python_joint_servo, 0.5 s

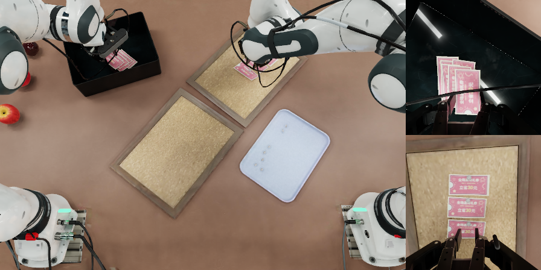R joints 34 36 -1 -102 1 138 77, 545 -159 59, 0 0 -100, -69 -73 0, 29. L joints -24 32 10 -113 -6 143 120, 592 384 42, -2 2 -100, -76 65 3, 47. Camera -91 12 1038, 34 1 -94, 0 -100 -1
right.servo_j([0.590, 0.626, -0.009, -1.776, 0.013, 2.414, 1.341])
right.gripper.move(0.029)
left.servo_j([-0.416, 0.557, 0.170, -1.965, -0.107, 2.503, 2.094])
left.gripper.move(0.047)

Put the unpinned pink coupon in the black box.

right.servo_j([0.594, 0.630, -0.013, -1.769, 0.014, 2.408, 1.341])
left.servo_j([-0.387, 0.570, 0.138, -1.945, -0.111, 2.516, 2.129])
left.gripper.move(0.061)
